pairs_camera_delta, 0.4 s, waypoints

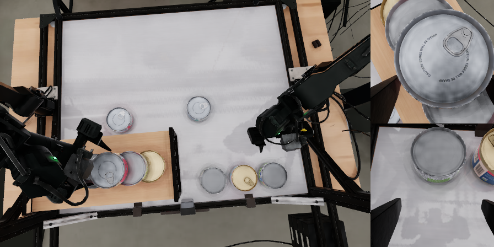R 282 75 704, 7 70 71, -99 12 -2, 80. L -209 100 535, 43 34 84, -42 90 -15, 79. Camera 789, -1 -18 -98

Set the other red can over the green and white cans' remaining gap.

R: rotation rx=+0.1 ry=+0.0 rz=+0.0 grip=+1 | L: position x=-36 y=-64 z=+9 rotation rx=+0.5 ry=+0.6 rz=+3.8 grip=-11
